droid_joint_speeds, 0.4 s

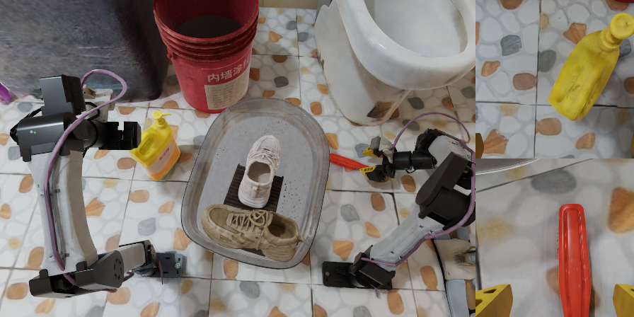R joints -29 119 81 -66 -48 -107, 349 -363 72, 21 74 -64, 95 -31 -4, 62. L joints 13 77 98 -83 5 10, 274 363 323, 49 3 -87, 4 -100 -1, 94. Camera -49 47 922, 42 1 -91, 5 -100 1

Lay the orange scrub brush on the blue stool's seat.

[0.09, 0.12, -0.19, 0.44, -0.03, 0.16, 0.39, 0.00, 0.00, 0.00, 0.00, 0.00, 0.00, 0.00]
